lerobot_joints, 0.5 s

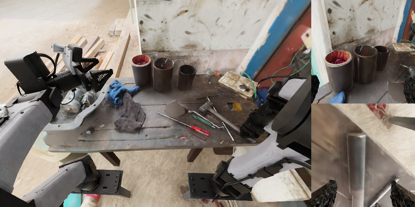R joints -39 94 56 -53 0 96, 206 -393 45, -2 2 -100, -70 71 3, 62. L joints 21 56 39 6 63 9, 308 188 302, 74 -67 -9, -67 -74 2, 94. Camera -67 -17 575, 62 4 -78, 4 -100 -2
{"right_j1.pos": -38.5, "right_j2.pos": 94.5, "right_j3.pos": 56.1, "right_j4.pos": -53.1, "right_j5.pos": -0.3, "right_j6.pos": 96.3, "right_grip.pos": 66, "left_j1.pos": 21.3, "left_j2.pos": 56.0, "left_j3.pos": 38.8, "left_j4.pos": 5.7, "left_j5.pos": 62.6, "left_j6.pos": 9.3, "left_grip.pos": 100}

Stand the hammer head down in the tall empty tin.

{"right_j1.pos": -38.4, "right_j2.pos": 98.4, "right_j3.pos": 51.7, "right_j4.pos": -43.5, "right_j5.pos": -0.5, "right_j6.pos": 96.5, "right_grip.pos": 66, "left_j1.pos": 21.3, "left_j2.pos": 56.0, "left_j3.pos": 38.8, "left_j4.pos": 5.7, "left_j5.pos": 62.6, "left_j6.pos": 9.3, "left_grip.pos": 100}
